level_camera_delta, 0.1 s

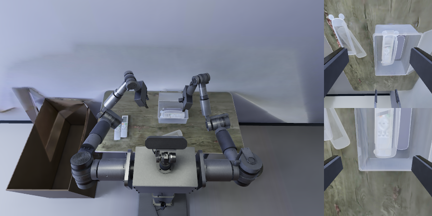R 169 1153 716, -14 99 -1, 2 1 100, 72. L -99 1075 694, 29 96 -1, 4 0 100, 61. Camera 1370, 1 86 52, 100 -1 0

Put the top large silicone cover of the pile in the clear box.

R529479495501500501499 L500500500500500500501
